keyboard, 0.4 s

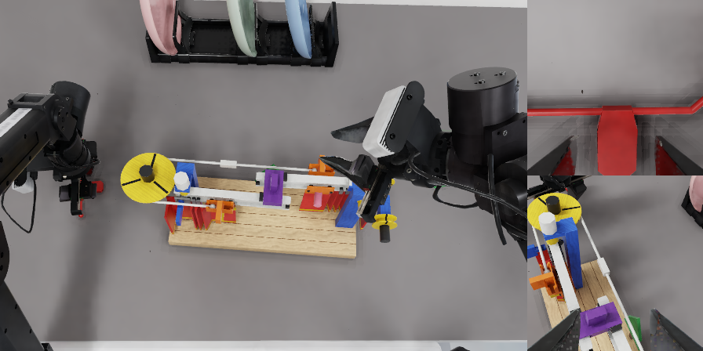R 113 519 279, -72 57 39, 44 -4 90, 36. L -290 830 359, -5 100 2, -14 -3 99, 39. Camera 853, 4 91 42, 100 -4 0

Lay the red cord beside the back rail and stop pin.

R> x1 L> f5
